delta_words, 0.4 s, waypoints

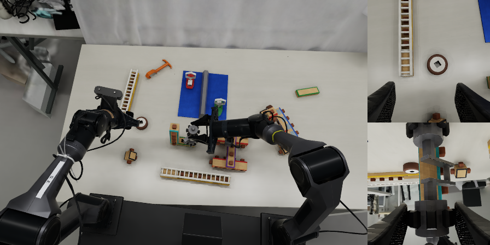R 51 820 320, -86 50 11, -14 -2 -99, 48. L -194 760 350, 10 87 49, 98 1 -21, 62. Camera 950, 2 92 39, 100 -2 0

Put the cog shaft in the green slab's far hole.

R open 21 L right 0 open 1
